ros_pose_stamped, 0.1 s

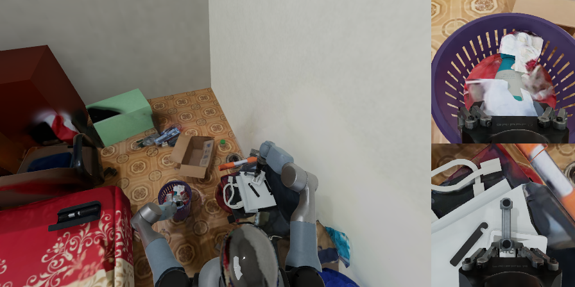R 655 -225 523, 4 9 -100, 91 -42 0, 23. L 615 362 249, 53 3 -85, 5 -100 0, 82. Camera -67 77 1722, 65 -3 -76, -5 -100 -1
right_pose: {position: {x: 0.6549, y: -0.2252, z: 0.5235}, orientation: {x: -0.840, y: -0.540, z: -0.039, w: 0.027}}
right_gripper: {position: 0.0229}
left_pose: {position: {x: 0.6150, y: 0.3623, z: 0.2487}, orientation: {x: -0.961, y: -0.025, z: -0.275, w: 0.009}}
left_gripper: {position: 0.0821}

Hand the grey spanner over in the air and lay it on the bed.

right_pose: {position: {x: 0.6411, y: -0.2040, z: 0.5599}, orientation: {x: -0.820, y: -0.569, z: -0.051, w: 0.037}}
right_gripper: {position: 0.0045}
left_pose: {position: {x: 0.6162, y: 0.3610, z: 0.2639}, orientation: {x: -0.961, y: -0.022, z: -0.277, w: 0.009}}
left_gripper: {position: 0.0833}
